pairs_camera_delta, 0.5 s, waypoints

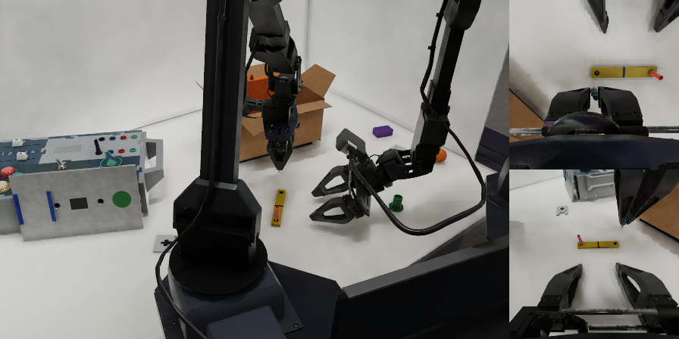R 131 66 900, -81 39 44, 18 -55 82, 66. L 53 -18 922, -1 82 57, -18 56 -81, 7. Camera 586, 0 -83 -56

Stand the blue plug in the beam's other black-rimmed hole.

R: position x=+0 y=+0 z=+0 rotation rx=+0.1 ry=+0.0 rz=-0.1 grip=+1 | L: position x=+4 y=+19 z=+5 rotation rx=-0.7 ry=+0.3 rz=+0.5 grip=-7
